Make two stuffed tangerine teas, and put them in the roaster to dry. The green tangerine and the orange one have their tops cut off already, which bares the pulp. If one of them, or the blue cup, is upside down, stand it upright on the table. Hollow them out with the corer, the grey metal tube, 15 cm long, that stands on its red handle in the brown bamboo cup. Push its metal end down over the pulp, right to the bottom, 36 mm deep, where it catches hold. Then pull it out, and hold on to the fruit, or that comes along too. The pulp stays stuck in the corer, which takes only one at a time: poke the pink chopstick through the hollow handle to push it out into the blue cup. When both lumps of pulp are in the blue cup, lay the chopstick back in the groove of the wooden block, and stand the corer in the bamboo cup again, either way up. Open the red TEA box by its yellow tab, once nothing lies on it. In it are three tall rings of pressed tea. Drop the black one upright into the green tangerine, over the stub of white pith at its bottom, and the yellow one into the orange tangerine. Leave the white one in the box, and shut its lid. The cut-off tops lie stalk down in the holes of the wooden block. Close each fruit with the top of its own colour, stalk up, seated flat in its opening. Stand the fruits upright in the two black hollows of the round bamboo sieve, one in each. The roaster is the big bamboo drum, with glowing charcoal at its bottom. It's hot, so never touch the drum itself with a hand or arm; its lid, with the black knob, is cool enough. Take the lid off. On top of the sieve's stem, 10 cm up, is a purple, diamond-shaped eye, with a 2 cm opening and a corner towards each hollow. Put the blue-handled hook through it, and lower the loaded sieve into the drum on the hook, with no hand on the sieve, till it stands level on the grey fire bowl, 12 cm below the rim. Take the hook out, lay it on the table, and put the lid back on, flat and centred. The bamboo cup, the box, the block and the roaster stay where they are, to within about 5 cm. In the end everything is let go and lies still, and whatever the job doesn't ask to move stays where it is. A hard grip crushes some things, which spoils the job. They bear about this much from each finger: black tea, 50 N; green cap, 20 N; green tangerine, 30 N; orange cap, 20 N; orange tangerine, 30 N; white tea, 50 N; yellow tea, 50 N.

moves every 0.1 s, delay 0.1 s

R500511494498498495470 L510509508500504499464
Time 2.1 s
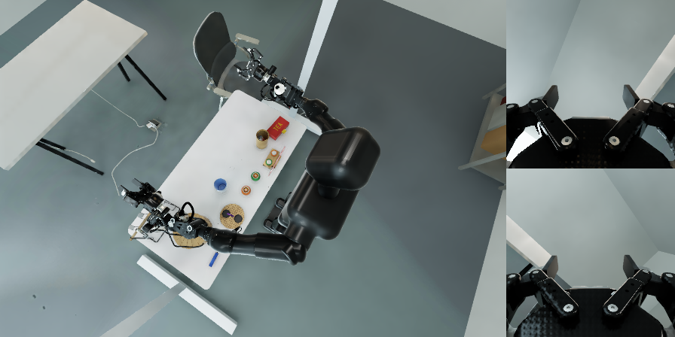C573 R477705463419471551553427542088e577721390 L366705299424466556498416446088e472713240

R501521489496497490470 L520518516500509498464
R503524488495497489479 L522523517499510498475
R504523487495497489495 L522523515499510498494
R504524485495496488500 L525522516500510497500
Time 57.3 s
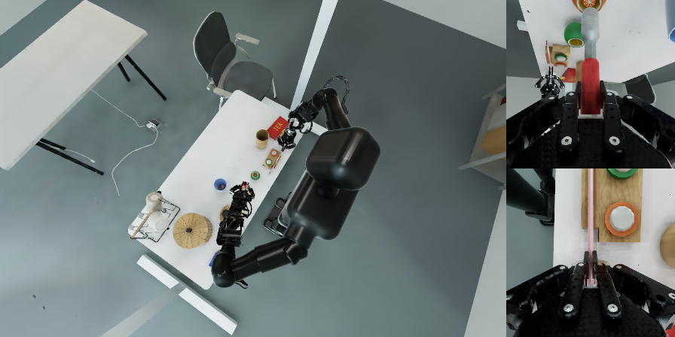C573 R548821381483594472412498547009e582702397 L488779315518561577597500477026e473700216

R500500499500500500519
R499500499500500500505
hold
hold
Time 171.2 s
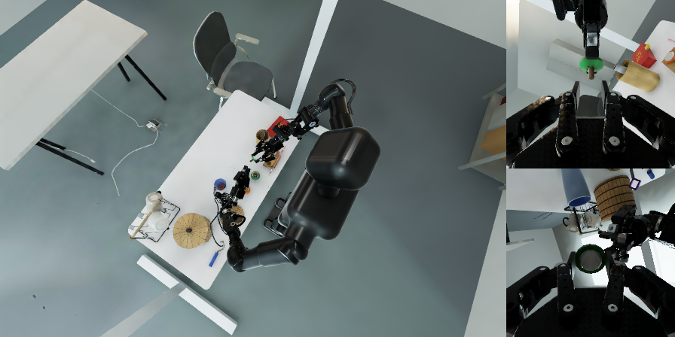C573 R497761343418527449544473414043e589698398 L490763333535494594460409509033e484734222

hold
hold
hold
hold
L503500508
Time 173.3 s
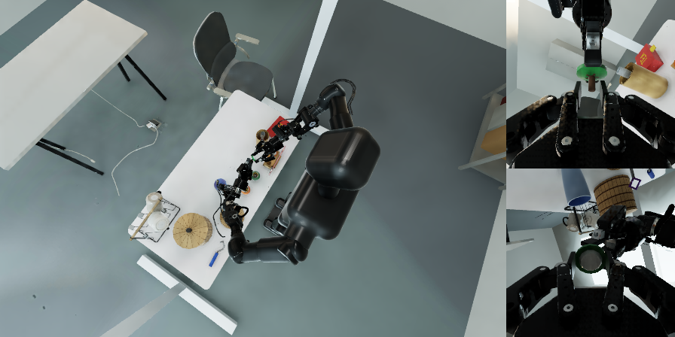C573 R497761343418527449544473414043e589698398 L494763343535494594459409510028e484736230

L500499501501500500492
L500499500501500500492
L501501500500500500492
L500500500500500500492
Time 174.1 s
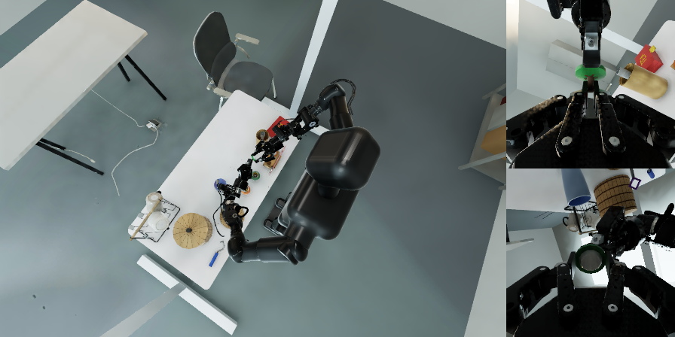C573 R497761343418527449544473414043e589698398 L494763344535494593460409509010e484735231

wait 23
R500500500500500500515
R500500500500500500515
R500500500500500500511
hold
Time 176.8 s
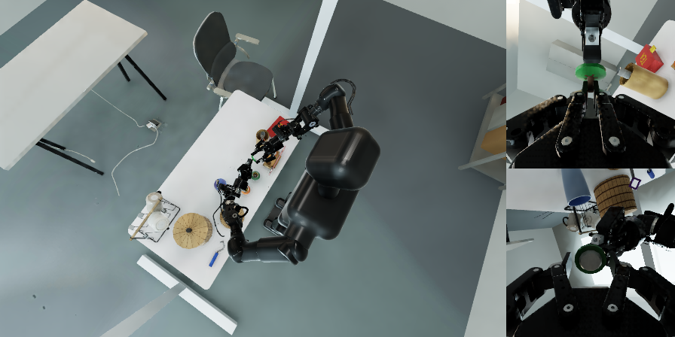C573 R497761343418527449544473414056e589698398 L494763344535494593460409509010e484735231

hold
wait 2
R512496508 L498501493
R524492516 L496502486499501501500
R518494516 L496502488
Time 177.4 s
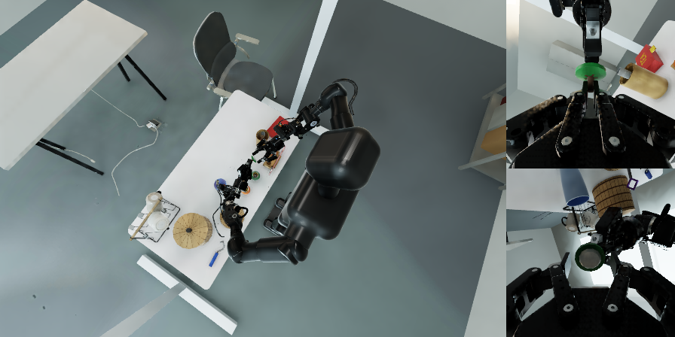C573 R501760344419527448545473415057e591696398 L494762342536494593460409509010e483735230

R514505515503502495500 L500505493498502508500
R517514515504502490500 L505509495497505515500
R514522517506503487500e512494499 L504509497497506518500
R509527515507503485500e505497500 L504509499497506518500
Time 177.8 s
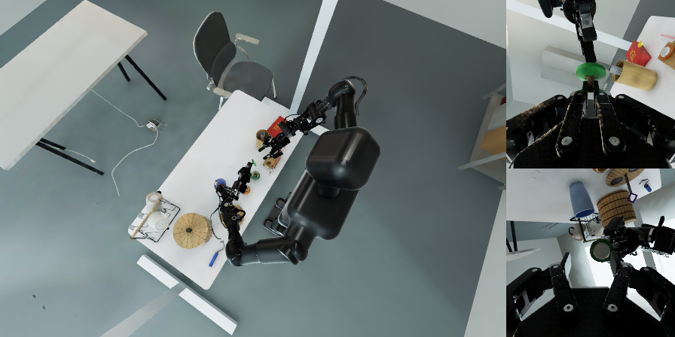C573 R508764350421538452540472413057e598692398 L494765339540503591474404514010e482732228

R509528512507503484500 L504509501497506518500
R509527511507503484500 L505509501496506518500
R509526510508502485500 L505509500496506518500
R510526510508502485500 L505510500497506518500
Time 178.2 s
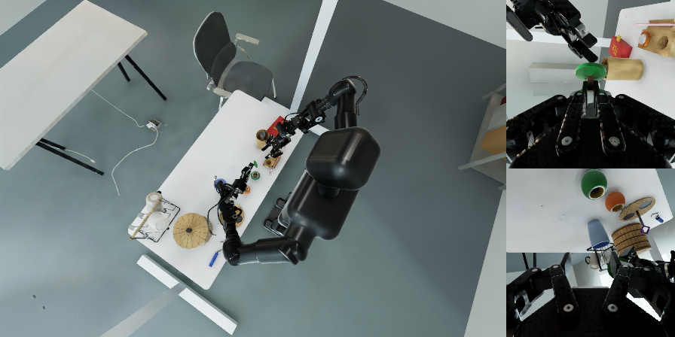C573 R512776356431560460529473408057e597691398 L496770339545518587502402520010e479729229

R511525510507502484500 L503511500497506518500
R511524510507502484500 L504511500497506518500
R511523512508502485500 L503510501498506519500
R512523511508502485500 L504510500498507519500
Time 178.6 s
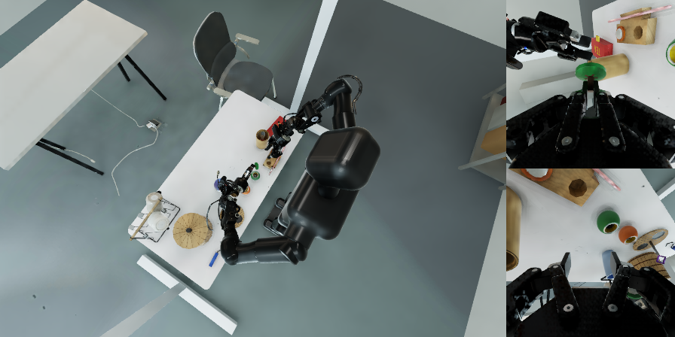C573 R518787361446579469519476405057e592691398 L498774339546534582529407522010e477725230

R512522512509502485500 L504511500497507518500
R512521512509501485500 L503511501497506518500
R511519512508501484500 L503511501498506518500
R511518513508502484500 L505511501498507518500
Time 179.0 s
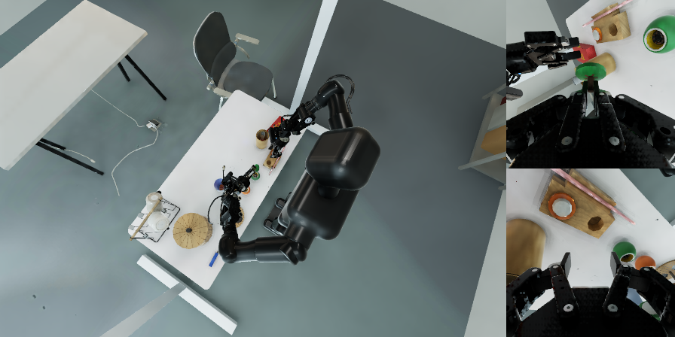C573 R525798367469593482510485402057e582692397 L499780339541550576558421521010e475722232

R510517513509502486500 L505511501498507518500
R510517513508501486500 L505510501498507518500
R508514511507501487500 L504511501498507517500
R506512512507501488500 L505511502498507518500
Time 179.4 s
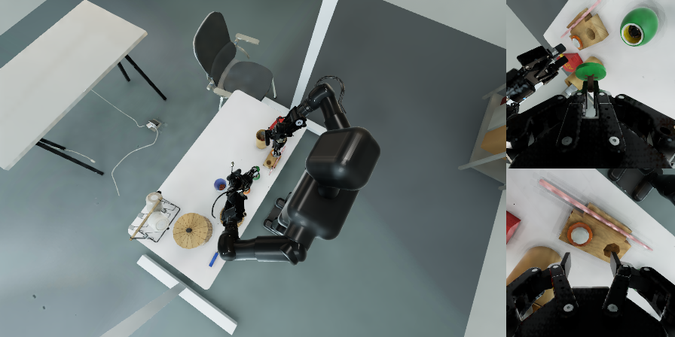C573 R530804371487599492505493400057e574694395 L500785339534561572576437517010e474720235

R505509508505501491500 L504512502498507518500
R502506505504500495500 L506511501499508517500
R501503502502500498500 L504512501499507518500
L504512501498507518500
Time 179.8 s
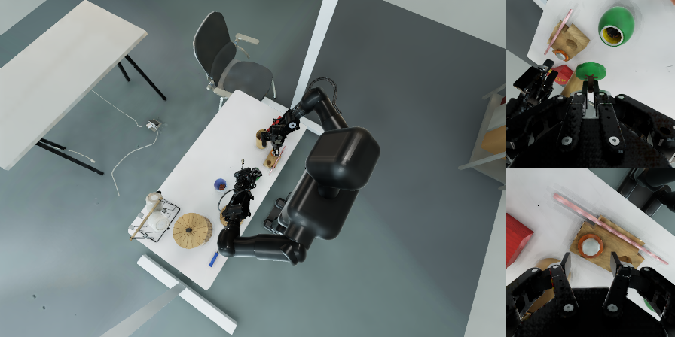C573 R532808374498600498504499400057e568696392 L500790339523570568591460510010e474719239

L505506502499505510500
L505504502500504508500
L502507500499504511500
L504508500499505511500
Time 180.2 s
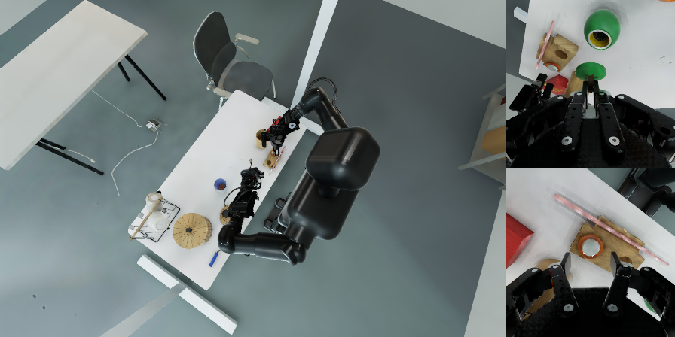C573 R532808374498600499504499400057e567696392 L501793339514574566597478505010e474719242

L504504501500503506500
L503504501500503506500
L502506500499504509500
L503507500499504510500
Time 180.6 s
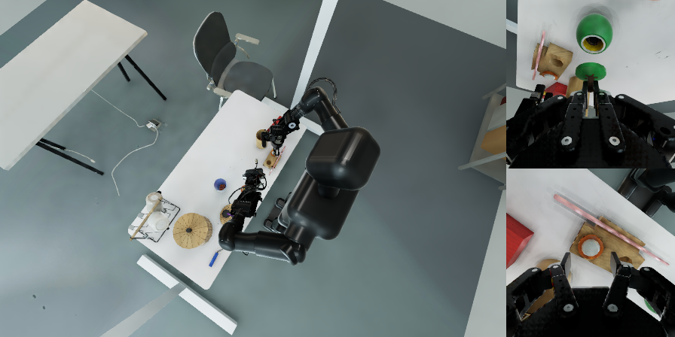C573 R532808375498600499504499400057e567696392 L501796339508576565599490500010e475719244

L504505500499504508500
L504503500500502503500
L502501501
Le499497503
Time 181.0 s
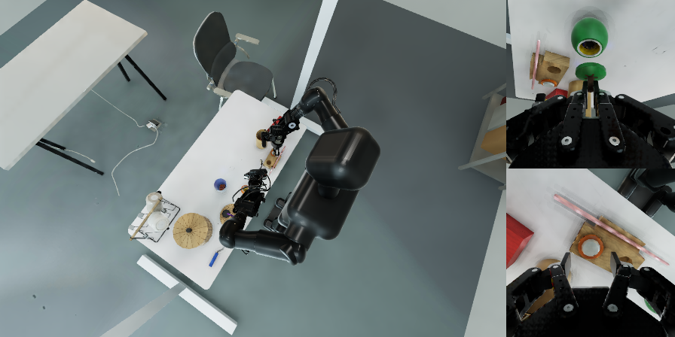C573 R532808375498600499504499400057e567696392 L502797339503576564600498497010e475719247

Le499497503
hold
hold
hold
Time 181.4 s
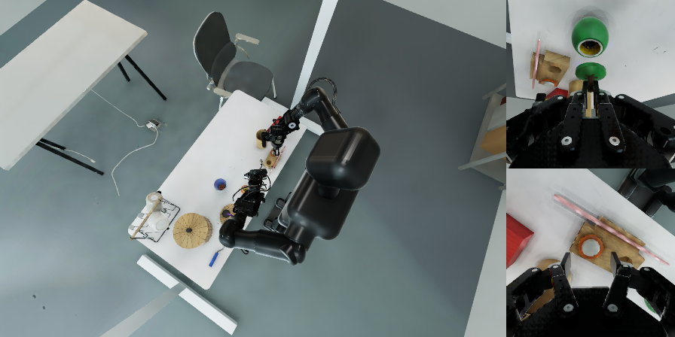C573 R532808375498600499504499400057e567696392 L502797339503576564600498497010e475719247

hold
L501508499
L501515499
L501516498
L502513499
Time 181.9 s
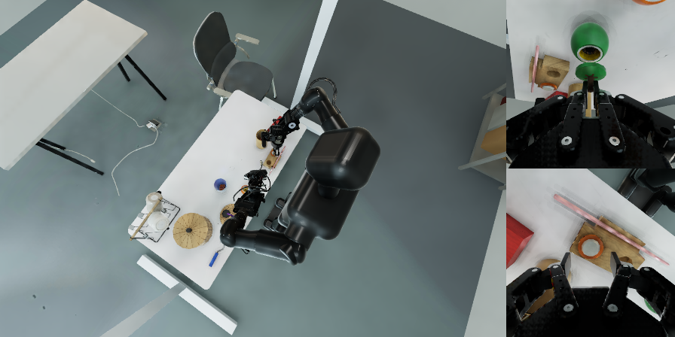C573 R532808375498600499504499400057e567696392 L502801339503576564600498497010e476721247

L501510500
L501508500
L501507500
L501507500
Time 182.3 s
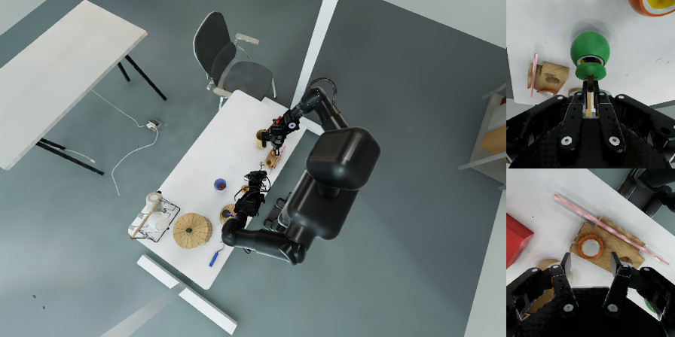C573 R532808375498600499504499400057e567696392 L502805339503577564600498497010e477723248

L501507500
L500507500
L501504500
hold
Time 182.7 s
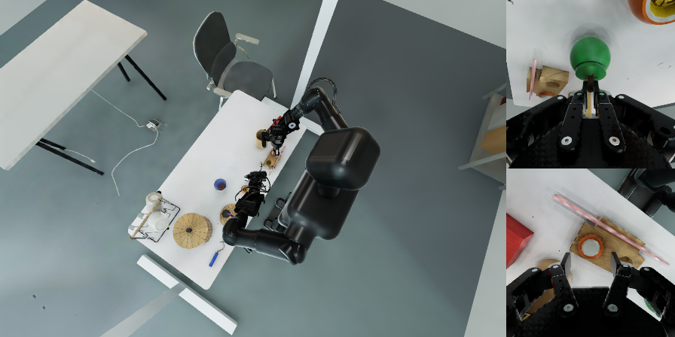C573 R532808375498600499504499400057e567696392 L502807339503577564600498497010e478724248

hold
hold
L500501499499500500520
L500501499499500500521
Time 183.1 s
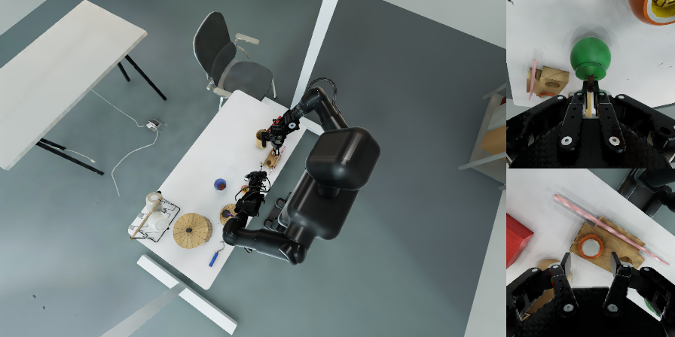C573 R532808375498600499504499400057e567696392 L502807339504577564600498497013e478724249

L500500500500500500514
hold
hold
hold
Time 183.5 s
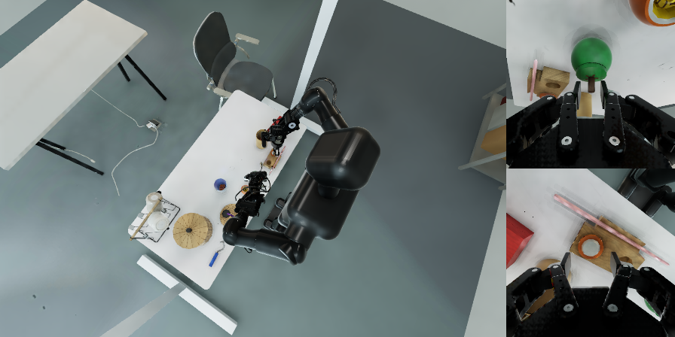C573 R532808375498600499504499400057e567696392 L502807339504577564600498497030e477724248

hold
L499486494
L499472489
L498476491
L497477494501498494500
L498472493501496488500
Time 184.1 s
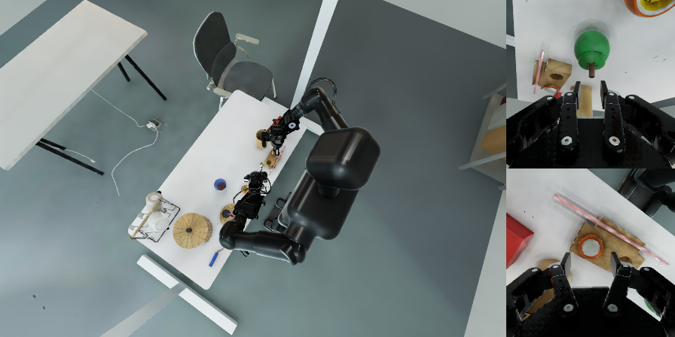C573 R532808375498600499504499400057e567696392 L503799335505577564600496497030e475719244

L494469495501494485500
L494473495501494483500
L494474496502494483500
L494475496501494483500
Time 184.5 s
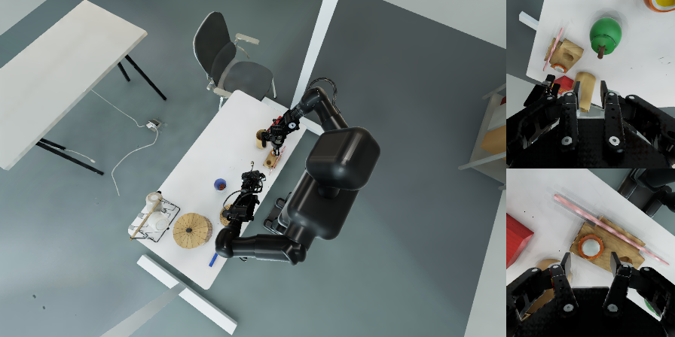C573 R532808375498600499504499400057e567696392 L502788334518573566596472504030e472714237

L494475496501494483500
L492474496502494484500
L492474494502494483500
L493475494502494483500
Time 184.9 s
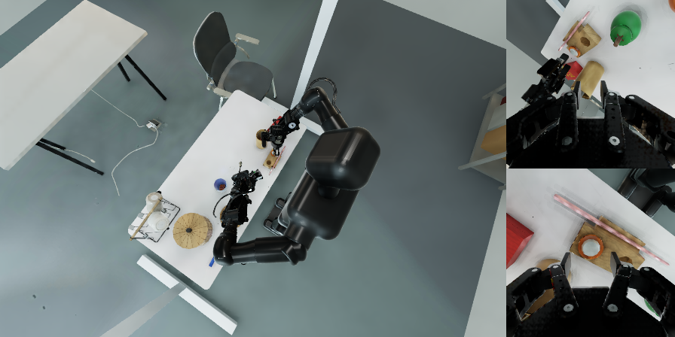C573 R532808375498600499504499400057e567696392 L501777332531566568585449510030e472711231

L493476494502493483500
L494476494501494483500
Re496497498 L493475494501494483500
Re496497498 L493475494502494483500
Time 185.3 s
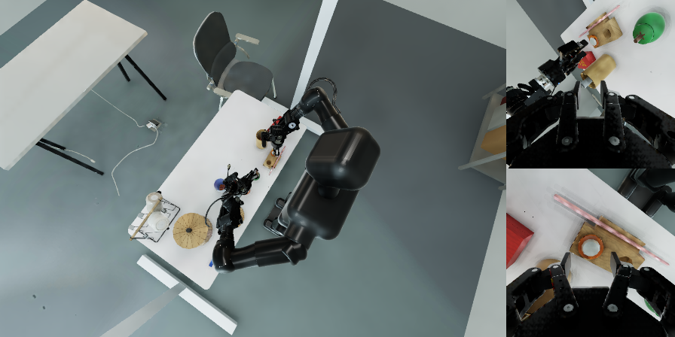C573 R532808375498600499503499400057e567696392 L500767330541555572568428516030e472708225

R498498500 L493476493503494482500
L493476493503494482500
L492477494502494483500
L493476494502494483500
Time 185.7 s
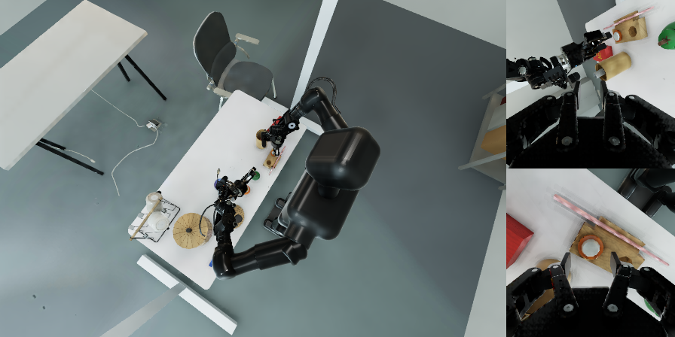C573 R532808374498600499504499400057e567695392 L498756328548541577546413517030e473707220

L493476493503495483500
L493477492503495482500
L491478493503495482500
L492478493503495483500
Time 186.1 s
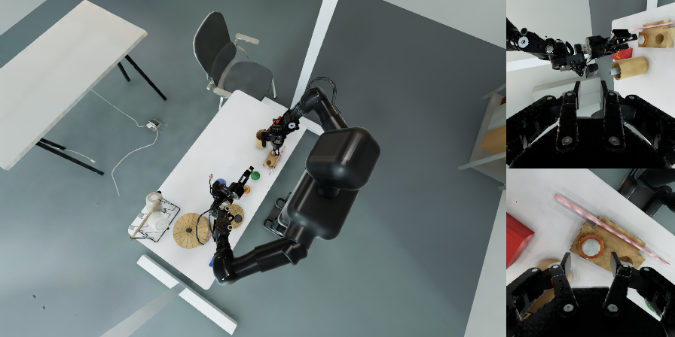C573 R532808375498600499503499400057e567695392 L496746326552525582520403517030e474707216

L494487495501496490500
L496489495501497491500
L497486496502498489500
L496487495502498489500
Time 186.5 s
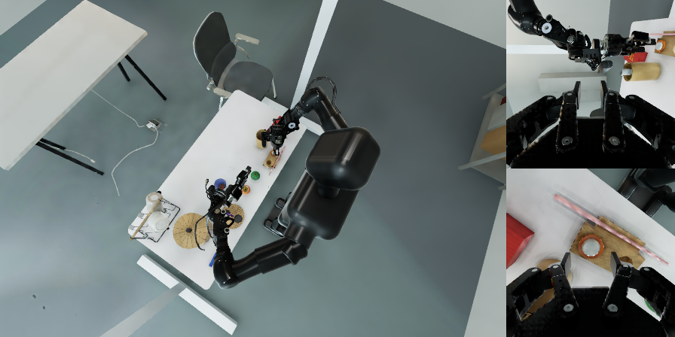C573 R532808375498600499503499400057e567695392 L493738324551512585500401515030e475706213

L496493497501498494500
L497495497501498495500
L497494497501498494500
L498493497501499494500e499494499
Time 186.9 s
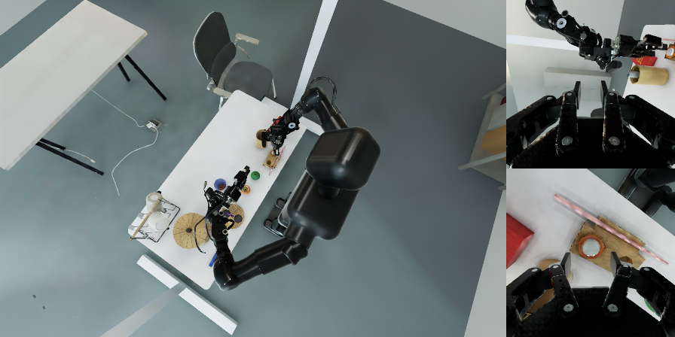C573 R532808375498600499504499400057e567695392 L492735323549506587490401513030e475706212

L499493497501499495500e499493499
L497491498502499495500
L498492497502499494500
L498496498500499496500
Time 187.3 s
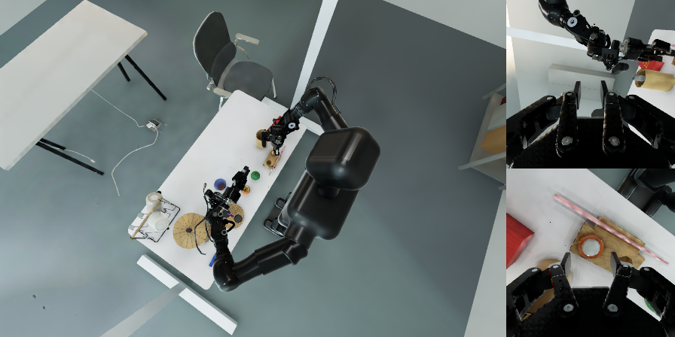C573 R532808375498600499504499400057e567695392 L491733322549501587483402511030e475705212

hold
hold
hold
hold
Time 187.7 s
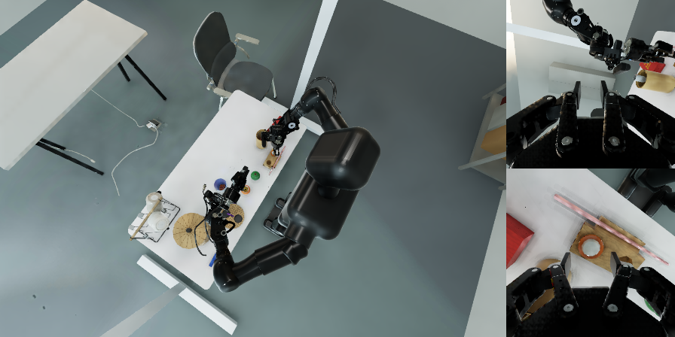C573 R532808375498600499504499400057e566695392 L491732322548501588481402511030e475705211

R500509500
R500516500
R502513500
R501511500
R500512501
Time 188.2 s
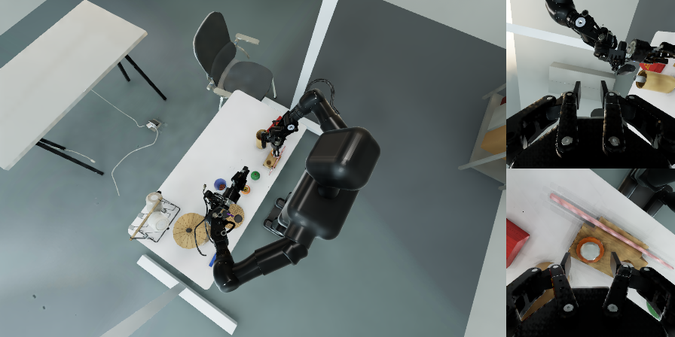C573 R532812374498600499503499400057e565698391 L491732322548501588481402511030e475704211

R501512501
R501510500
R501508500
R501508501
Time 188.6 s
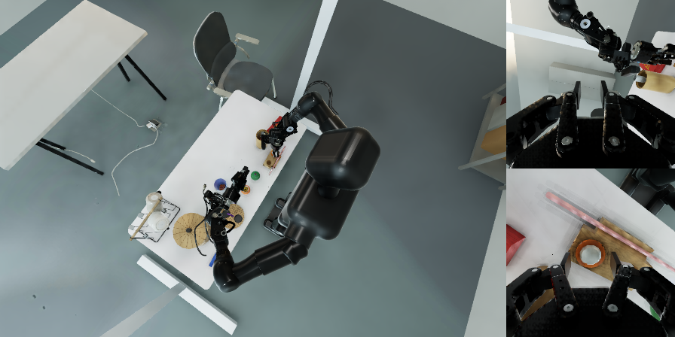C573 R531816374498600499503499400057e564701390 L491732322548501588481402511030e475704211

R501508501
R501507501
R501505500
R501503501500500499495
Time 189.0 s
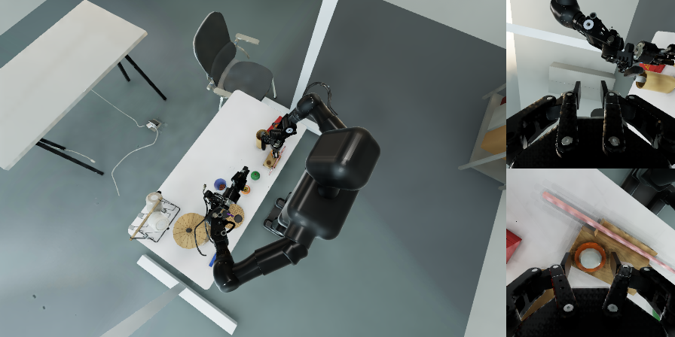C573 R532818374498600499503499400057e564703390 L491732322548501588481402511030e475704211

R501502501500500500495
R501501501501500500492
R501500501501500500492
R501500501500500500492
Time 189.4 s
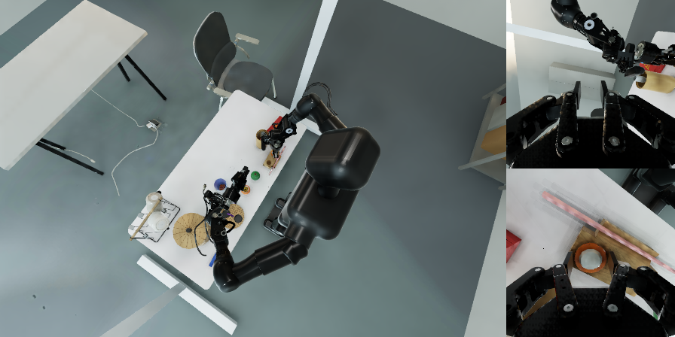C573 R532819374498600499503499400050e564703390 L491732322548501588481402511030e475704211

R501500501500500500492
R500500501500500500493
R500500501500500500495
hold
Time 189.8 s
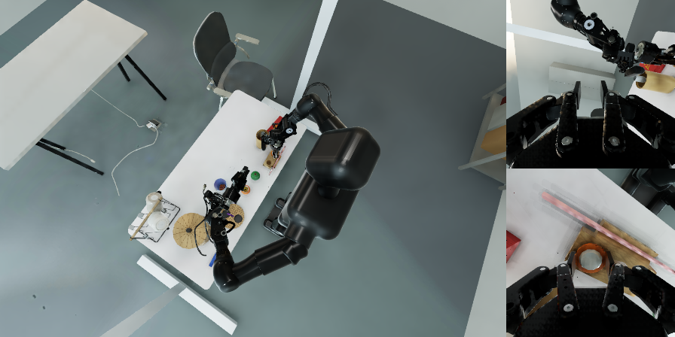C573 R532819374498600498504499400043e564703390 L491732322548501588481402511030e475704211

hold
R500501501500500500506
hold
hold
hold
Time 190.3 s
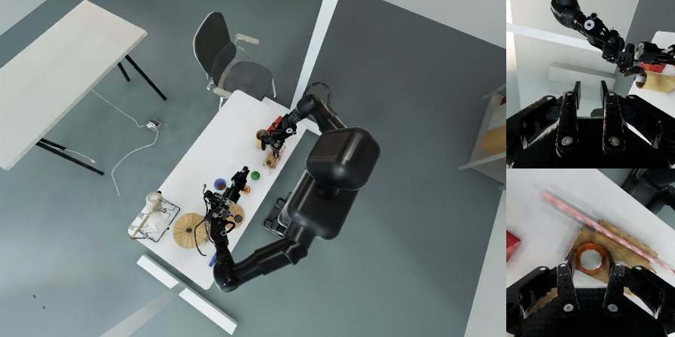C573 R532819374498600498504498400043e564703390 L491732322548501588481402511030e475705212

R500487501 L501515503
R500475501 L502530506500500498500
R498477501 L502526506
R492480495497499506500 L504526506500500497500
R488478489494498510500 L505531507500499497500
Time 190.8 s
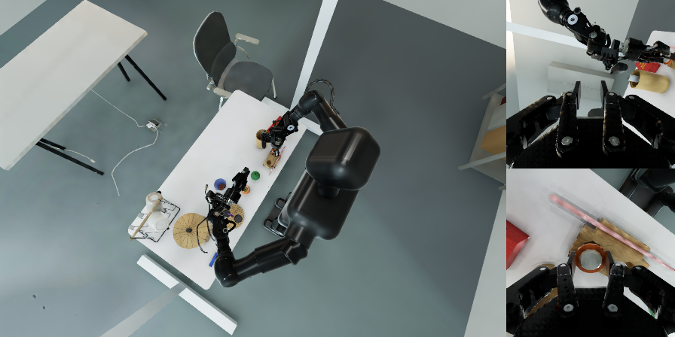C573 R532812374497600498504498400043e566698391 L491741323548500588480403511030e475711215

R491483492496499508500 L505525505499499497500
R489485491495498510500 L506523504499499497500
R484484485492496514500 L506526504500499497500e509525506
R483481483490497516500 L507525504499499497500e510525505
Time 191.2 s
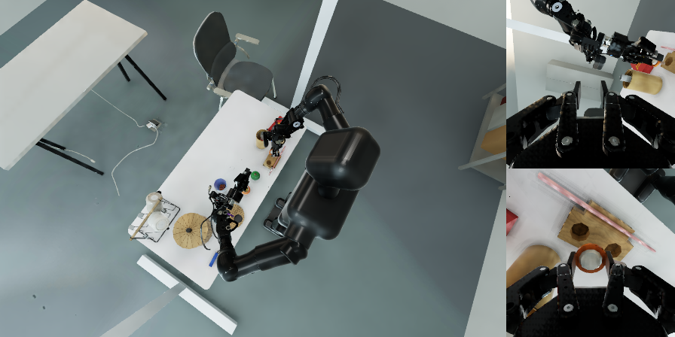C573 R527805370483598490509491401043e572694394 L493751325547499588477403512030e476717218

R484481483490497516500 L505518503499499497500
R486480483491497516500 L502509501
R486479483491497516500 L501502501
R487478483490497515500
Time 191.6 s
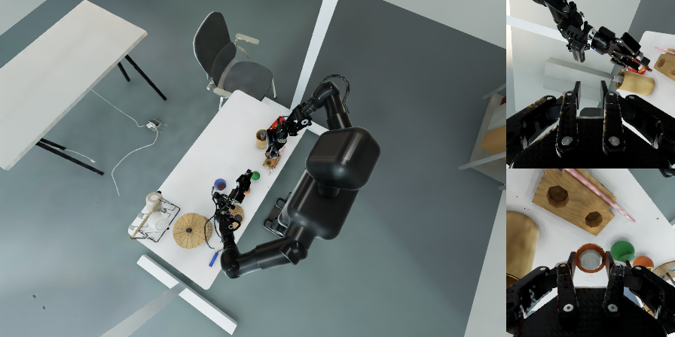C573 R518795361458587474519481404043e582692397 L495757326547499588474404513030e479723219

R487477483490497515500
R488476484491497516500 Le504507499
R488476483491497516500 Le505507498
R489475483491497516500 L502502500
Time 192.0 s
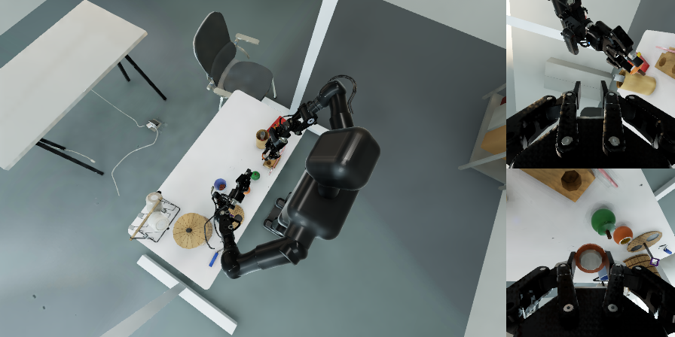C573 R513787355443573463528475407043e588693398 L494756326546499589474404512030e479724218

R490475483491496516500
R491474484491496516500
R490474485491497516500
R491474484491497516500
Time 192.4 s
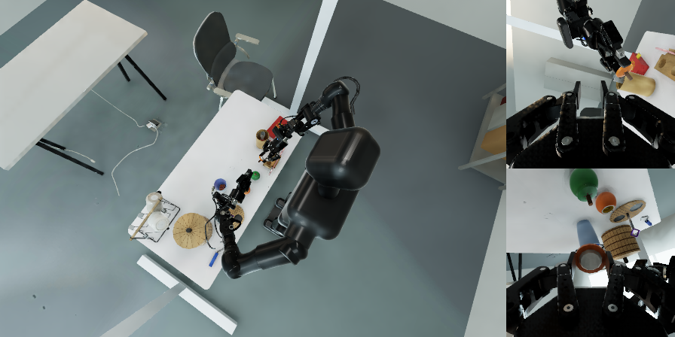C573 R508775348430552451540472413043e592695398 L495757326546499589474404512030e480725218

R492474484492496516500
R496485490495498509500
R497487491496498507500
R495483489495497510500
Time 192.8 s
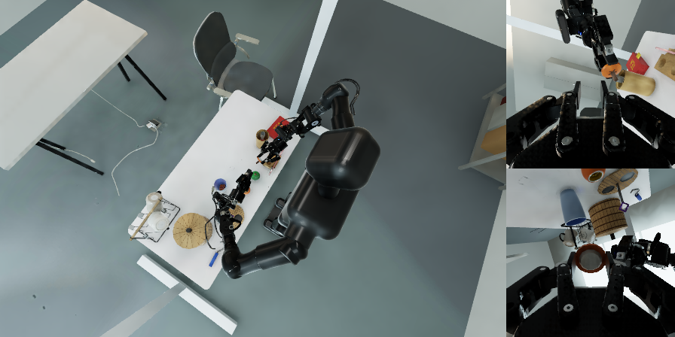C573 R505767343424534444548472417043e593698398 L495757326546499589474404512030e480725218

R495483489495497510500e505514499
R498491494497499505500e507512499
R500494496497500504500
R499492495497499505500
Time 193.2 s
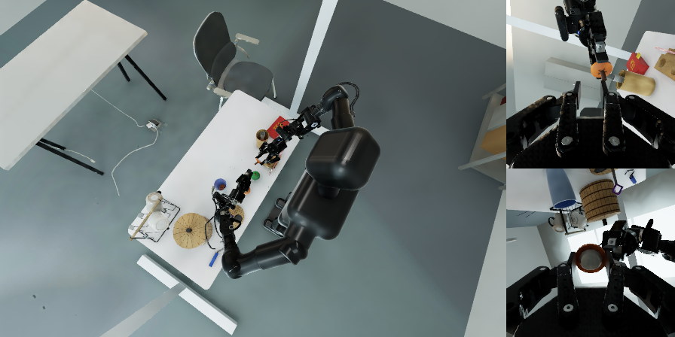C573 R504761340423523441554474420043e594701398 L495757326546499589474404512030e480725218

R498491494497499505500
R498492495498499505500
R498493496498499504500e506510499
R498493496498499504500e508512499
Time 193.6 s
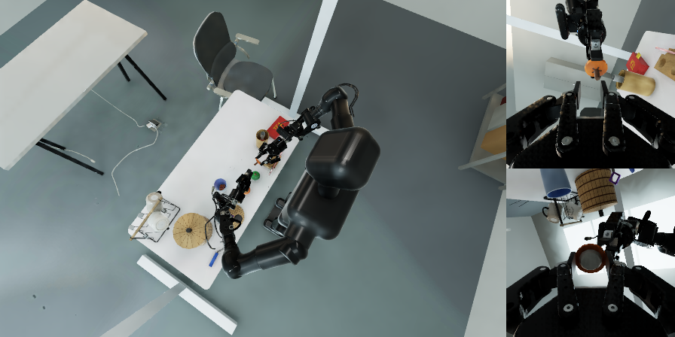C573 R503758338422515439557475421043e594703398 L495757326546499589474404512030e480725218

R500494497497499503500
R500495497498499503500
R499497498
Le503504499
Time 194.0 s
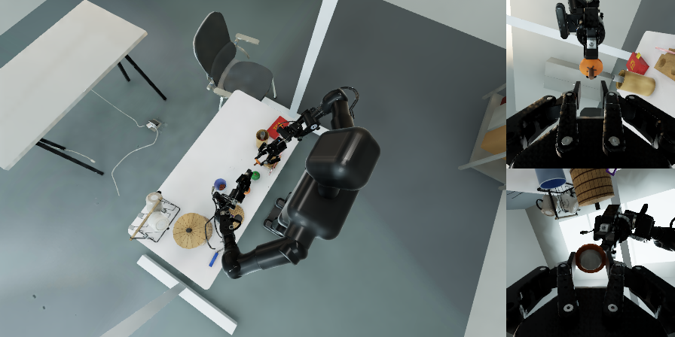C573 R503756337423510438559476423043e595706397 L495757326546499589474404512030e480725218

Le503504499
hold
hold
hold
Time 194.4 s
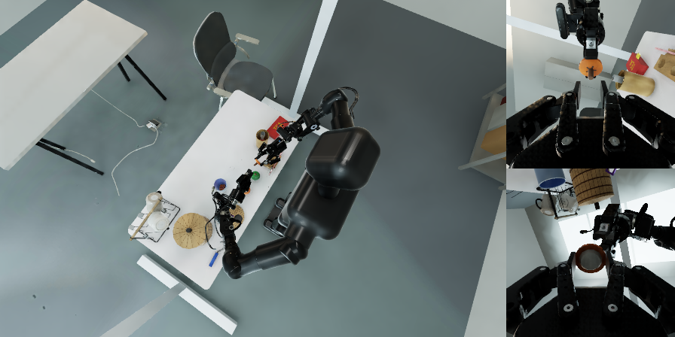C573 R503755336423510438559476423043e595707397 L495757326546499589474404512030e480726218

hold
L504500507
L509500513
L509498512
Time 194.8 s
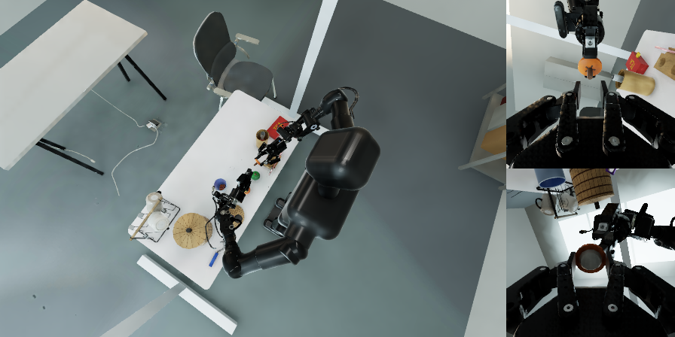C573 R503755336423510438559476423043e595707397 L495757328546499589474404513030e480726218

L507498510
L506499510
L506499510
L505499508
